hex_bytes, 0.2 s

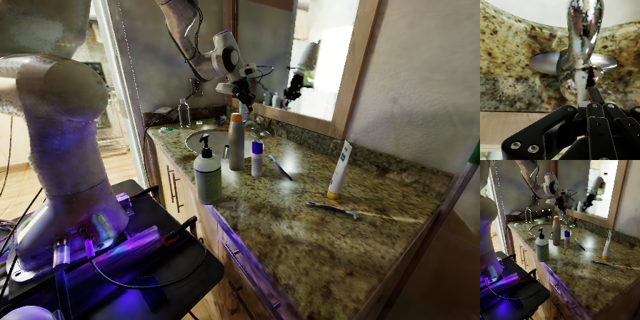R 55 192 973, 38 89 27, -58 0 82, 0. Camera 327, 1 44 90, 100 -2 0

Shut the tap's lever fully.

7FB7FD800800800800FEE
